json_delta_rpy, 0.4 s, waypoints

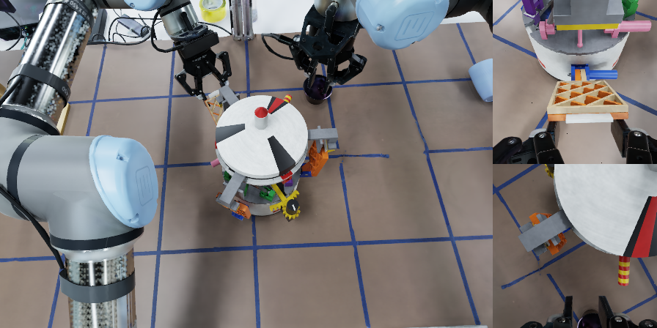R 572 -145 298, -1 0 -100, 49 87 0, 28. L 663 76 149, -55 -32 -77, -50 87 0, 53. Camera 171 -8 803, 42 2 -91, -4 -100 -4

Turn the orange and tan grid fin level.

{"right": {"position": {"x": 0.0, "y": 0.0, "z": -0.1}}, "left": {"position": {"x": -39.9, "y": -23.6, "z": 30.5}, "rotation": {"roll": -2.8, "pitch": 4.7, "yaw": -0.1}}}
